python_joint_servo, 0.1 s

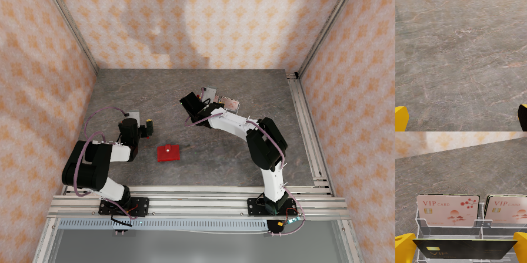R joints 45 115 88 -27 52 45, 430 -52 147, 81 -29 -51, -32 -95 4, 84. L joints -4 87 22 37 -11 -5, 372 289 64, 88 9 -47, 8 -100 -3, 93. Camera -165 1 938, 49 0 -87, 1 -100 0
right.servo_j([0.792, 2.016, 1.537, -0.468, 0.902, 0.787])
right.gripper.move(0.084)
left.servo_j([-0.068, 1.515, 0.377, 0.651, -0.198, -0.087])
left.gripper.move(0.093)

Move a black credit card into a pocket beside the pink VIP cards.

right.servo_j([0.815, 2.077, 1.551, -0.469, 0.880, 0.857])
right.gripper.move(0.082)
